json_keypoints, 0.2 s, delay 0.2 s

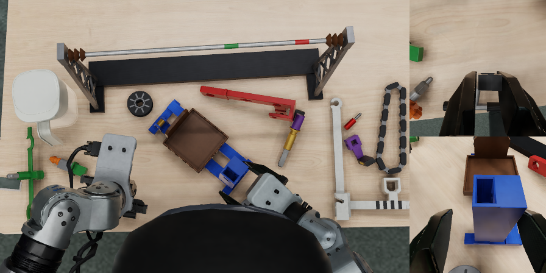R 177 -31 68, 53 71 -46, 80 -60 -2, 55. L 166 154 57, 25 -3 -97, -13 -99 0, 18. Camera 109 20 821, 18 0 -98, 2 -100 0
{"right": {"points": [113.4, -116.5, 123.7, 146.7, -8.4, 69.1, 206.4, -53.4, 67.5]}, "left": {"points": [135.8, 157.5, 172.8, 163.2, 135.0, 56.6, 168.3, 172.8, 56.7]}}

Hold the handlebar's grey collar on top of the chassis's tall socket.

{"right": {"points": [102.5, -136.7, 140.1, 139.1, -28.2, 87.9, 199.0, -74.9, 88.0]}, "left": {"points": [133.2, 177.6, 207.7, 174.2, 172.8, 94.6, 176.0, 192.6, 96.2]}}
